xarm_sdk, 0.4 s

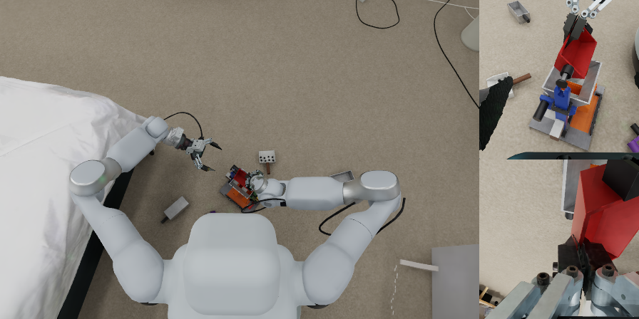R 422 -46 245, 49 27 -83, -76 60 -25, 3. L 460 80 328, -26 -83 -49, -95 30 0, 101. Camera 43 -14 1495, 34 0 -94, 1 -100 0
right.set_servo_cartesian([422.5, -46.1, 245.5, -163.2, 29.6, -119.7])
right.set_gripper_position(26)
left.set_servo_cartesian([460.3, 80.0, 328.4, 179.6, -60.8, -107.0])
left.set_gripper_position(846)

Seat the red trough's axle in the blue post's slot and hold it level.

right.set_servo_cartesian([428.6, -48.4, 241.5, -161.8, 29.9, -118.8])
right.set_gripper_position(0)
left.set_servo_cartesian([459.8, 80.8, 327.6, 179.5, -60.5, -107.1])
left.set_gripper_position(850)
